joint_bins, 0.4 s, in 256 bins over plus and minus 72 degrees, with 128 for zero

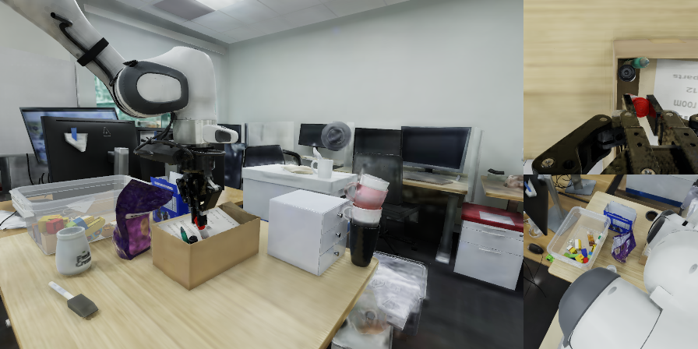R joints -1 3 -19 -130 3 135 -16, 504 -180 151, 4 -1 -100, 9 100 0, 18. Camera 138 -597 360, 81 56 -19, 57 -82 3

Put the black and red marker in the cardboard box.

128 129 128 128 128 129 127 91
